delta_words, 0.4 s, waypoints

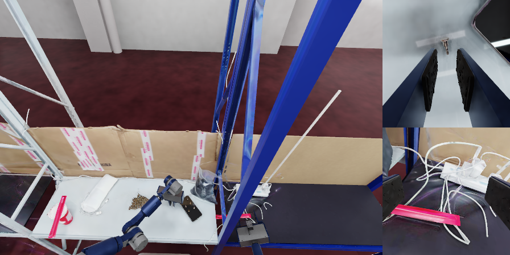R 349 1154 428, 2 37 93, 96 -27 9, 86. L -91 1235 522, 3 100 0, 97 -3 -23, 19. Camera 1281, 2 71 70, 100 -2 0

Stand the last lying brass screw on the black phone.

R right 0 tipaway 0 L left 1 down 5 near 4 tipaway 1 cw 47 tipleft 1 close 1
